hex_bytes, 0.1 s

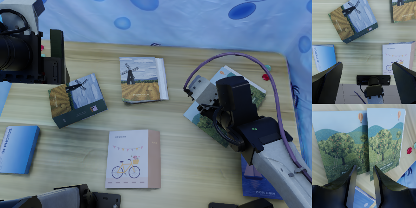R 176 615 226, -6 78 62, 62 -46 64, 29. L -258 417 235, 3 88 47, 100 1 -8, 86. Camera 719, -4 93 37, 100 4 0

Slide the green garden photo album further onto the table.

8167D380D76677D79C9C780080080080080080000B
